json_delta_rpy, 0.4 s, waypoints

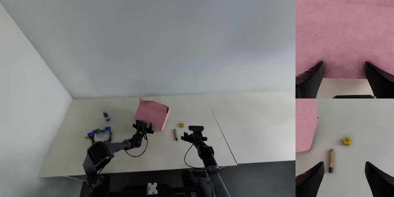R 250 -316 190, 71 -4 -70, -7 -100 -1, 69. L 365 -10 140, 81 -36 -46, -40 -92 2, 69. Camera -76 10 987, 64 -4 -77, -4 -100 2

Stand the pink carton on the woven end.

{"right": {"position": {"x": 0.1, "y": 0.1, "z": -0.1}, "rotation": {"roll": 0.1, "pitch": 0.0, "yaw": 0.0}, "grip": 0.70}, "left": {"position": {"x": -46.4, "y": 17.1, "z": -71.1}, "rotation": {"roll": 1.8, "pitch": 1.6, "yaw": -1.8}}}
